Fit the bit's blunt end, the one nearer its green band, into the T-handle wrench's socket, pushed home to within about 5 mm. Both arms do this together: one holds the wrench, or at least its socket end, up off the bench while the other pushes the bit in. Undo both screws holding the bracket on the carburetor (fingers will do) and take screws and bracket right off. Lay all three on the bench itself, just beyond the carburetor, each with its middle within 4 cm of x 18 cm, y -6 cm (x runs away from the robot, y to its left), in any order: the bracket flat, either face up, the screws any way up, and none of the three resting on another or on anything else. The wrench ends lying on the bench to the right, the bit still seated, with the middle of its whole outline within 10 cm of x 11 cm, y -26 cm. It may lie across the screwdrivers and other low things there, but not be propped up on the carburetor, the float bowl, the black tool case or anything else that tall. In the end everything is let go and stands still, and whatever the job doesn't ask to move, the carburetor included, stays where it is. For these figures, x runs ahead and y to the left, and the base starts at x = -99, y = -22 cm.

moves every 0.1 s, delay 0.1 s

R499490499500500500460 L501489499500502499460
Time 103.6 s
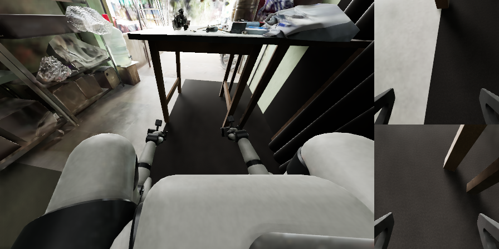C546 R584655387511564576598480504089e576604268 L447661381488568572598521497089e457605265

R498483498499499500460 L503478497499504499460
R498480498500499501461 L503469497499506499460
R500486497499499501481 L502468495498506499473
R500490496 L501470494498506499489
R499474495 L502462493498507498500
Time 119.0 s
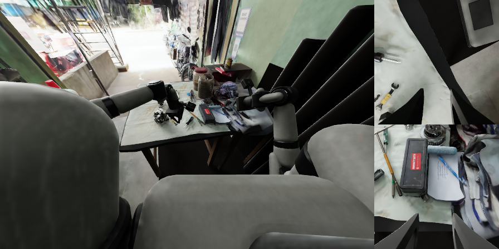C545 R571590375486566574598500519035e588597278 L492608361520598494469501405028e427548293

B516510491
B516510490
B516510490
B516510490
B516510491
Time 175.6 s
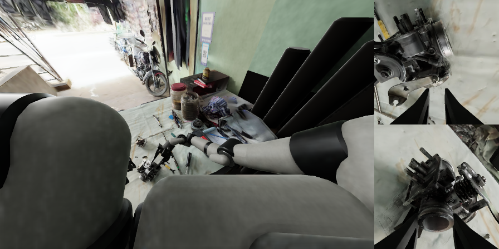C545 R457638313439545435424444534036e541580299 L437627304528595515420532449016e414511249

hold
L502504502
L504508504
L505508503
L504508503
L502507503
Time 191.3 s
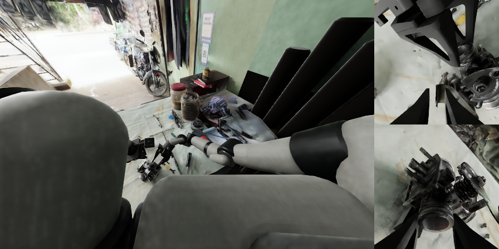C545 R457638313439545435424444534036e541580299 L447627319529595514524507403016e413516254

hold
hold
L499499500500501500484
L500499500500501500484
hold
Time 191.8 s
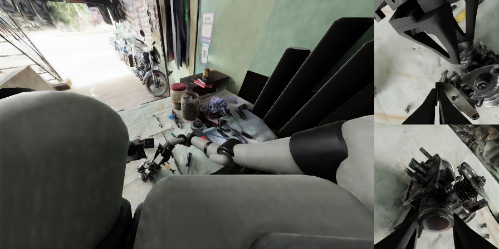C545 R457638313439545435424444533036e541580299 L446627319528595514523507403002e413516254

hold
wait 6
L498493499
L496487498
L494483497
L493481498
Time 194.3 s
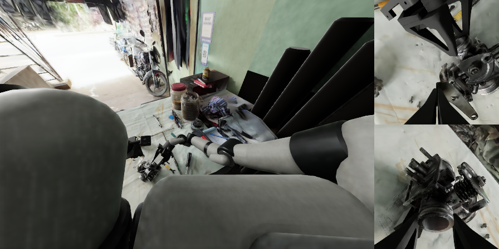C545 R457638313439545435424444533037e541580299 L445621318528595514522507403001e414512251

R500499500500500500511
hold
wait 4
L491499512498500505499
L483499524496500510499
R505495505 L482499535497501511499
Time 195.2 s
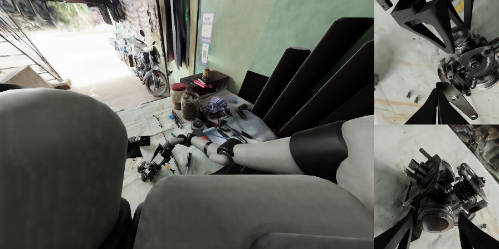C545 R457638313439545435424444533048e542579299 L440622321521597509524504403001e413513253

R510492510 L484502535497502511499
R511493512 L488503525497501508499
R516491512 L494514519498501507499
R520487512 L493526516497501508499
R526482510 L498535510497501505499
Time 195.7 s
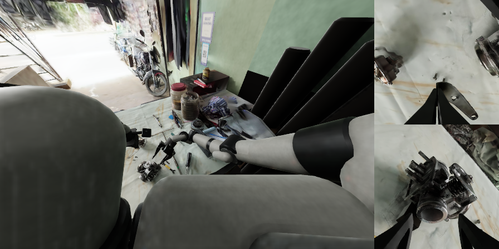C545 R462633317439544434424444533048e546576302 L432626333504600504523503403001e413521262

R528477505 L505537503498501502499
R521484507 L504524502
R519488507 L502521504501501502499
R515487501 L500521506501501503499
R515486499 L502523504
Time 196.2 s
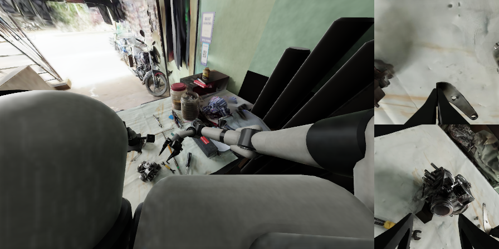C545 R471626316440545434423445533048e558570304 L432638333501600500523500403001e413530269

R511490505 L504515503
R505495504 L502511505
R500498502 L500510507
R499498502 L502511505
R499498502 L503509504502502501499
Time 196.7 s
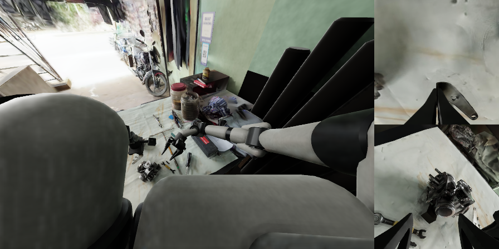C545 R474623316440545434423445533048e564568305 L432645332500600499524499403001e414535271

R499498502 L503508506
R499498502 L502508505
R500498502 L502509504
R500498501 L502508505
L503505505
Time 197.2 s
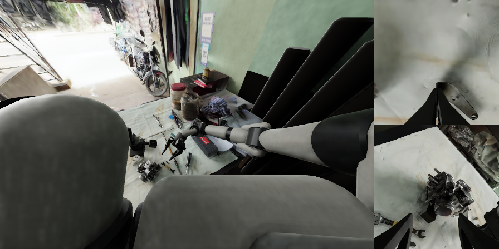C545 R474623316439545435424445533048e564568305 L432649332499600499523499403001e415538272

L503502505
L503501505
L503501505
L503501505
L502501503
L502501501
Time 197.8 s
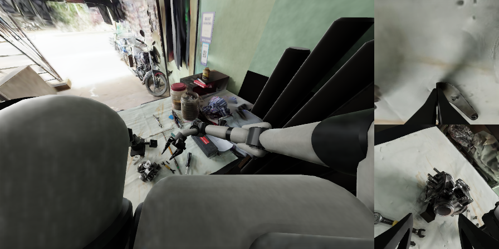C545 R474623317439545435424445533048e564568305 L433650333499600500522500403001e415539272

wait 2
L501501500500500500517
L501501500500500500517
L501500500500500500513
L499498501
L498498501
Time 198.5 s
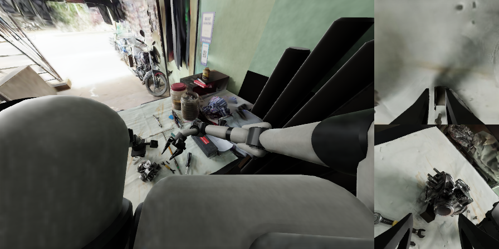C545 R474623316439545435424445533048e564568305 L433650333499600500522500402017e415539273

L498498501
L499498501
L499491500
L499483500
L498475501
L494472499
L492468499
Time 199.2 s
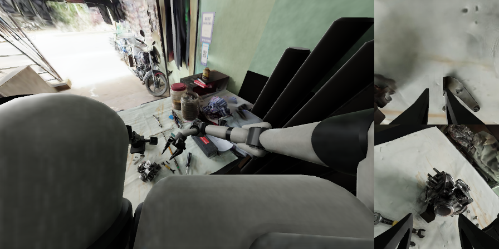C545 R474623316439545435424445533048e564568305 L433644336499600503521503402017e414535271

L489464501
L489464503
L490467503
L496481500
L499492499
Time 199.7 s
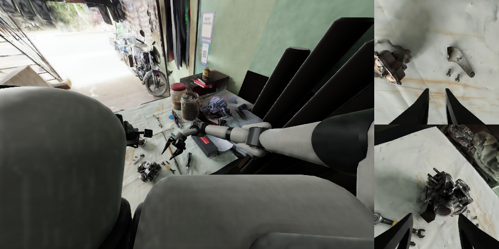C545 R474623316439545435424445533048e564568305 L428628338498600502522503402017e413526268

L502498496
L502499496
L502499496
L502499495
L501499497
L500499498
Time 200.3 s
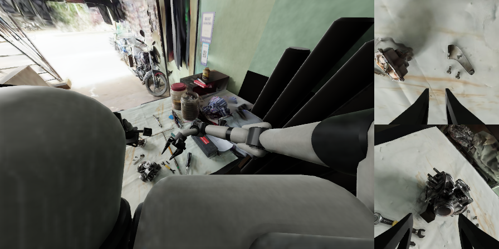C545 R474623316439545435424445533048e564568305 L429628337498600501522502402017e413525267

hold
hold
hold
hold
hold
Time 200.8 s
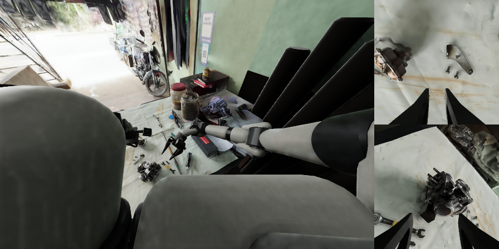C545 R474623316439545435424445533048e564568305 L429628337499600501522501402017e413524267

hold
hold
hold
hold
hold
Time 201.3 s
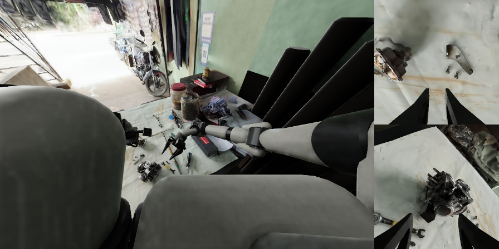C545 R474623316439545435424445533048e564568305 L429628337499600501522501402017e413524267

hold
hold
hold
hold
hold
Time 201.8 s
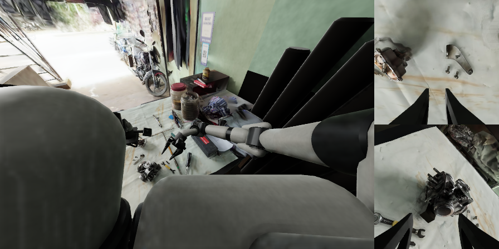C545 R474623316439545435424445533048e564568305 L429628337499600501522501402017e413524267

done
